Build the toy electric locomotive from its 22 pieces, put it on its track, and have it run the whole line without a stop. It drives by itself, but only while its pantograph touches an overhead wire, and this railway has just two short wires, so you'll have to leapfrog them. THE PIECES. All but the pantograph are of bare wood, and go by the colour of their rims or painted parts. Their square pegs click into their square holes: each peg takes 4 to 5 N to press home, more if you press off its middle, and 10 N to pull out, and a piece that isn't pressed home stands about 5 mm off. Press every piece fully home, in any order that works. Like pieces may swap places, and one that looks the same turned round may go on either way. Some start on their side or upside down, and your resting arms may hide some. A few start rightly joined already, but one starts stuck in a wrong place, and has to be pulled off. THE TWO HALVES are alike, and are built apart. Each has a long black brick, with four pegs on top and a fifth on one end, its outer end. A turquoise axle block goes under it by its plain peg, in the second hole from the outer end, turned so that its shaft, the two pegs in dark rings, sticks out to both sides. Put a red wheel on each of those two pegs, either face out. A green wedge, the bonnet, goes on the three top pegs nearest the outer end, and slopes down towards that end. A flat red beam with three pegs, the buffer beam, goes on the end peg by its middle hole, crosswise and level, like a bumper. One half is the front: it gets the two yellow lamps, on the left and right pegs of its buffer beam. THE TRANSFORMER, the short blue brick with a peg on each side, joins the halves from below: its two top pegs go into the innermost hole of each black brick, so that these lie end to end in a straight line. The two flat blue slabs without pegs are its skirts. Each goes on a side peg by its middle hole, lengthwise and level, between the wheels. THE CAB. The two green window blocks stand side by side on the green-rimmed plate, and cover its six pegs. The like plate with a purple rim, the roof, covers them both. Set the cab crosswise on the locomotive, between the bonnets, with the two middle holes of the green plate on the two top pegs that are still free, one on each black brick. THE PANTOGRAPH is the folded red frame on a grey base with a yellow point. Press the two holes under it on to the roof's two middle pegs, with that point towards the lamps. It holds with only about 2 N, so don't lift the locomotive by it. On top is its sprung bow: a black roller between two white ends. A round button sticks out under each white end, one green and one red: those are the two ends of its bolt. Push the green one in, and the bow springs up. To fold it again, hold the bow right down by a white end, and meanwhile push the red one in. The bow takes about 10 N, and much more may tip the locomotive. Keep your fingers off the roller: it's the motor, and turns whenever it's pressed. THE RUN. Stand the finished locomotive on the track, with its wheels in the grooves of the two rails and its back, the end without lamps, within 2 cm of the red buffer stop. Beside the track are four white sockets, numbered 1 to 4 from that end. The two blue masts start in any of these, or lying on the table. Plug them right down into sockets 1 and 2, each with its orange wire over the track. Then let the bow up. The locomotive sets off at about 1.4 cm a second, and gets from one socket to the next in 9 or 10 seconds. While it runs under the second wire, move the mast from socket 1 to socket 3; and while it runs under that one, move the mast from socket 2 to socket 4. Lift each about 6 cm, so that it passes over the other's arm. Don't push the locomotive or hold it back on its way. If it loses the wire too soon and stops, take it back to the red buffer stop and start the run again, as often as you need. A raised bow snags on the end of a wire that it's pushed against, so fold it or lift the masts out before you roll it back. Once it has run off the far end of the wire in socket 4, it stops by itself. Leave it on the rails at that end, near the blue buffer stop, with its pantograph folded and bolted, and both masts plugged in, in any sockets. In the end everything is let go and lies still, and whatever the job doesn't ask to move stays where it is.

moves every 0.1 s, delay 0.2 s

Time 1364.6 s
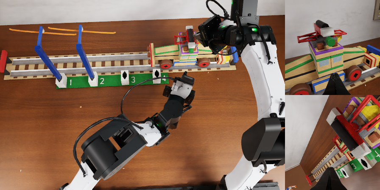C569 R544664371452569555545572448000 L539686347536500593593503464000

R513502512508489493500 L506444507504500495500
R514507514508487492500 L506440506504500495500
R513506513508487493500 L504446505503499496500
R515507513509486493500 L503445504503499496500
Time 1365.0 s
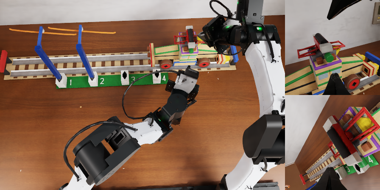C569 R548666372452570554552572453000 L540676348536501593593504464000

R518507514511484492500 L501445503503500496500
R517507514511484492500 L500447502503500496500
R521512514511482491500 L498446501503500495500
R524515514513480491500 L496447501503500496500
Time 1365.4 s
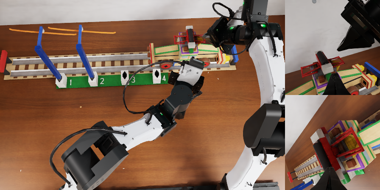C569 R555672375451571551562569463000 L541664349535501594593504465000

R518509512512483493500 L497458501503500496500
R520511511512482493500 L489460508503499496500
R521511512514480492500 L481463515501498499500
R517507512513483494500 L481467516501498499500
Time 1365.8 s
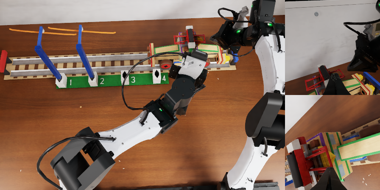C569 R563680378450572548571566476000 L540652349535500594593504465000

R518509509512484494500 L474465520503497498500
R517508509512484495500 L471468521502498499500
R519509510513483495500 L466471525501498501500
R514505508511487496500 L476473519
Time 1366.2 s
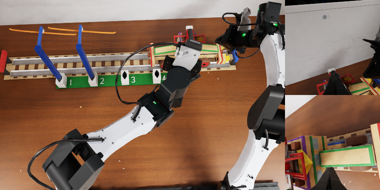C569 R570686379448572546578562492000 L534647353532503595595506468000

R513505507511488497500 L476473518502499499500
R512504507511488497500 L474477518501499500500
R515507507512487497500 L465477523500498501500
R513506506509490498500 L472476518
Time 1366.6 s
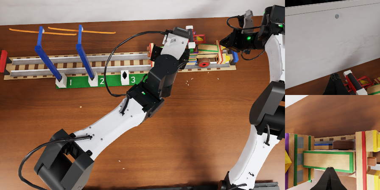C569 R575690381446571545581559505000 L525645359528507596596508471000

R511504505509491498500 L472476516502499499500
R509501506510491498500 L470478515501500500500
R510501506510491498500 L462480519500499501500
R508501507509492499500 L471478515
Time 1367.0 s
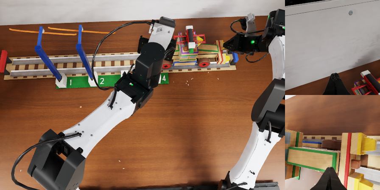C569 R580695381444570544582556514000 L514644365524511596596510475000

R506504506507494500500 L472478513502499499500
R504506506506495500500 L470480513501500500500
R504508506506495500500 L461482516500498500500
R503508505505496501500 L469480513
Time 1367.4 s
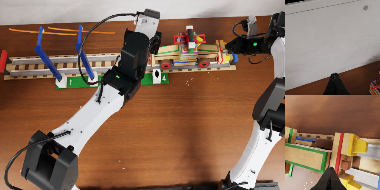C569 R583697381443569544582553521000 L504644370520515597597512478000

R502509503504497501500 L470479510502499499500
R500509502503498502500 L468480508501500500500
R499512500501498502500 L459481510500498500500
R499509500501498502500 L468479509
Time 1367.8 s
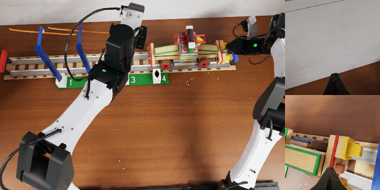C569 R584699382443569546582551525000 L492644374517519597597513481000

R499507501501498502500 L470479507501499499500
R499507500 L467482505500500500500
R499507500 L458482506500499500500
R499506500 L468479505
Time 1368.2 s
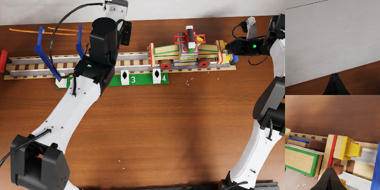C569 R584700382443568546582551526000 L481644377512524596598514484000

R499505500 L470479503502499499500
R499505500 L468481501500500499500
R499505500 L458482501500498499500
R499505500 L467480502
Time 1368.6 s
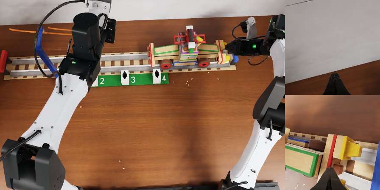C569 R584700382443568546582551526000 L469644378509528596598514487000

R499505500 L469480500502499499500
R499505500 L467482497500500499500
R499503500 L458481496499498499500
L468479498
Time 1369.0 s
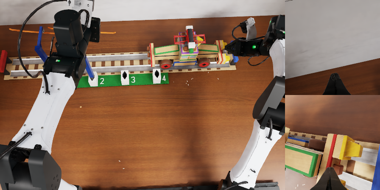C569 R584701382442568545581552526000 L457645378505532595598514490000

L471478496503499498500
L469481493501500498500
L459483491500498498500
L469481494
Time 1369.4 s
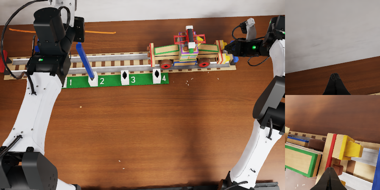C569 R583702382441567545581552527000 L445644376502536593599513493000

L471480492502499498500
L469482489500500498500
L460481487500498498500
L470480491502499498500
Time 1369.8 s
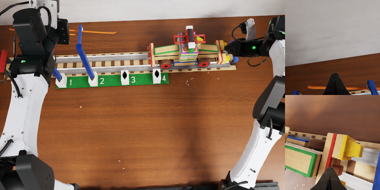C569 R583702382441567545581553527000 L434645373499540592599511497000

L474480489503499498500
L472482486501499498500
L463482482500498497500
L472481487502499498500
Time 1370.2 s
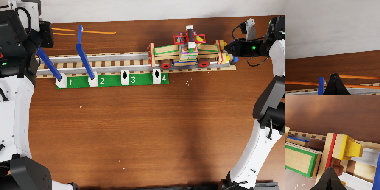C569 R583702382441567545581553527000 L423644369496544590600508500000

L474480486503499498500
L474481482502499497500
L471482481502498497500
L469485482502498497500
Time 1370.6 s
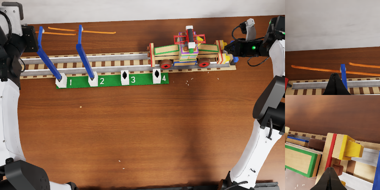C569 R583702382441567545581553527000 L412644364493547588600505505000

L471491484502499497500
L473505490502500498500
L477517496502500498500
L486523500
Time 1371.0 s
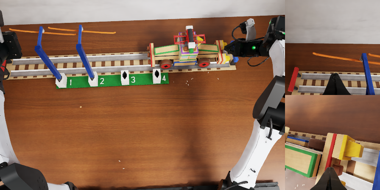C569 R583702382441567545581553527000 L401644358490549587599502510000

L490535502498501497500
L491541505499501497500
L490552506497501497500
L492546504496501496500
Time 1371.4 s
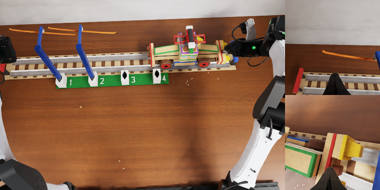C569 R583702382441567545581553527000 L397648357489545589599502511000

L494549504496501496500
L495548503498501497500
L495556502497501497500
L496550501495501496500
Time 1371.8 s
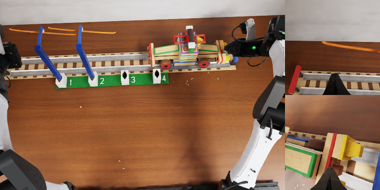C569 R583702382441567545581553527000 L395658359489545589599502511000

L497550498495501496500
L498548497497501498500
L499556495497501497500
L499550494496500496500
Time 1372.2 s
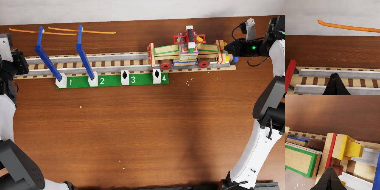C569 R583702382441567545581553527000 L395670360490545589599502510000

L501549492495500496500
L501543491497500497500
L501545490497500497500
L501540491496500497500
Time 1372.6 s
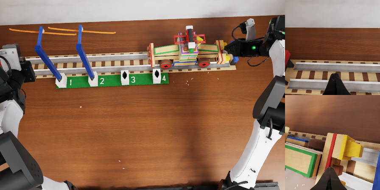C569 R583702382441567545581553527000 L396682358490545589599502510000

L501535491496500497500
L500529492497500497500
L500529492497500497500
L500529492497500497500
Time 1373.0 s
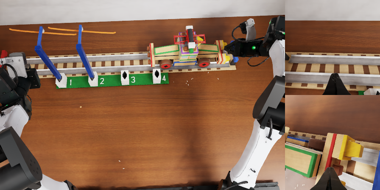C569 R583702382441567545581553527000 L397690356490546588599502510000

L500526493497501497500
L499522494497501497500
L499521494497501498500
L500521494498500498500
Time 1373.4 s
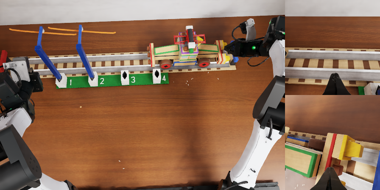C569 R583702382441567545581553527000 L398694355490546588599501510000

L501523493497500497500
L501524493497500497500
L500520495497500497500
L499517496497500497500
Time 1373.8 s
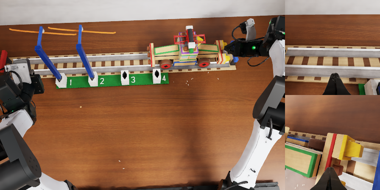C569 R583702382441567545581553527000 L398696354490546588599502510000

L499515496497500497500
L499515496497500497500
L499515496497500497500
L499515496497500497500
L499515496497500497500
L499513497498500497500
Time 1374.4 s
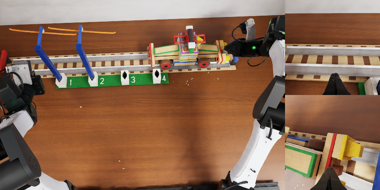C569 R583702382441567545581553527000 L399697353490546588599502510000

L499508498
L500503499
hold
hold
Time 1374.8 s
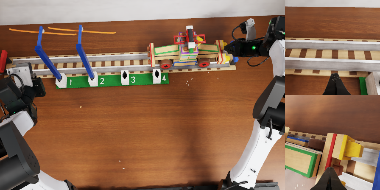C569 R583702382441567545581553527000 L398700352491548587599500510000

R502502500
R504505500501501501500
R503507500
R501508499
R499504499
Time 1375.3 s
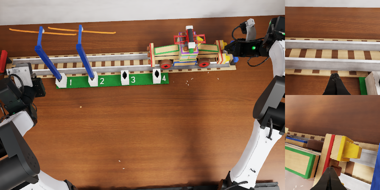C569 R584703383441567546581552527000 L398700352491548587600500510000

R498501500
R495500499
R493499500
R490498499
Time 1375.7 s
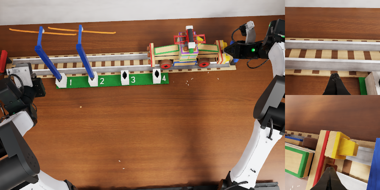C569 R584705382441567546581552527000 L398700352492548587600500510000

R488495500
R485494498
R480490499
R474485500
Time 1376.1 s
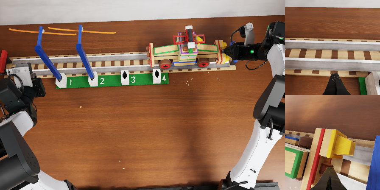C569 R584708382441566546581553527000 L398700352492548587600500510000

R469485499
R467484499
R467484499
R467484499
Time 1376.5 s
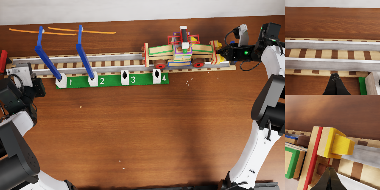C569 R577708382440566546580554527000 L398700352492548587600499510000

R468484499
R469484499500501499500
R469484499
R469484499502500500500
